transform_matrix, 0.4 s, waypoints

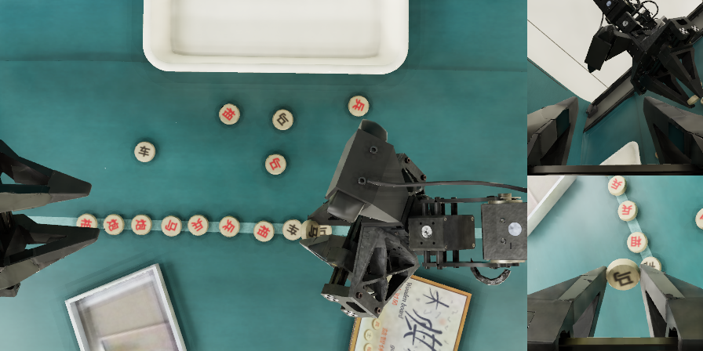R -24 -45 113, -3 68 -73, 86 -35 -37, 22. L -13 153 276, -2 -100 4, -70 -1 -71, 45. Camera -10 2 863, 5 1 -100, 2 -100 -1
right matrix: 0.510 0.860 -0.029 -0.024 0.637 -0.355 0.685 -0.045 0.578 -0.368 -0.728 0.113; gripper: 0.022
left matrix: -0.713 -0.701 -0.024 -0.013 0.045 -0.013 -0.999 0.153 0.700 -0.713 0.041 0.276; gripper: 0.045

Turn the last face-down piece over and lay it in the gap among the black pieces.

right matrix: 0.404 0.915 -0.014 -0.025 0.894 -0.392 0.215 -0.067 0.192 -0.099 -0.976 0.084; gripper: 0.011
left matrix: -0.713 -0.701 -0.005 -0.002 0.014 -0.007 -1.000 0.184 0.701 -0.713 0.015 0.311
